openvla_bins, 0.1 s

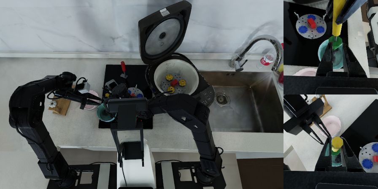R -167 10 761, -68 -23 69, 69 -50 52, 17. L -213 34 792, 87 27 41, 1 83 -56, 17. Camera 1116, -1 -39 -92

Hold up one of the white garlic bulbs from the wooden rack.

138 120 125 128 129 130 0 118 129 128 128 121 121 140
